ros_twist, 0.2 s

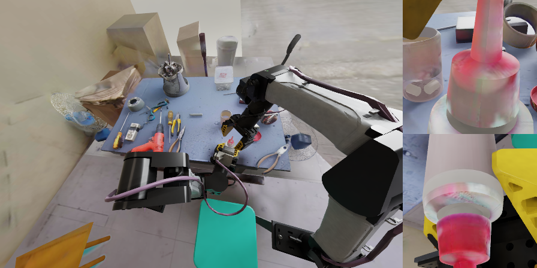R 270 -19 144, -41 39 -82, -68 -73 -1, 61. L 265 -16 84, 98 -18 -6, -18 -98 2, 41. Camera 60 -2 568, 45 21 -87, 23 -97 -12

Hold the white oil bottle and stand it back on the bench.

right_twist: {linear: {x: -0.005, y: 0.000, z: -0.002}, angular: {x: -0.44, y: -0.53, z: 0.20}}
right_gripper: {position: 0.061}
left_twist: {linear: {x: 0.000, y: 0.000, z: 0.000}, angular: {x: 0.00, y: 0.00, z: 0.00}}
left_gripper: {position: 0.027}
